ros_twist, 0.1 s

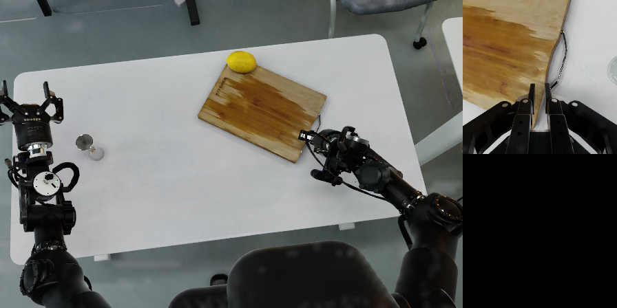R 465 -225 58, 46 15 -88, -28 -91 -30, 15. L 602 486 300, 99 14 9, -17 80 58, 87. Camera 98 48 1206, 29 -3 -96, -11 -99 0

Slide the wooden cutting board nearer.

right_twist: {linear: {x: 0.015, y: -0.088, z: -0.010}, angular: {x: 0.13, y: 0.14, z: -0.46}}
right_gripper: {position: 0.016}
left_twist: {linear: {x: 0.000, y: 0.000, z: 0.000}, angular: {x: 0.00, y: 0.00, z: 0.00}}
left_gripper: {position: 0.087}
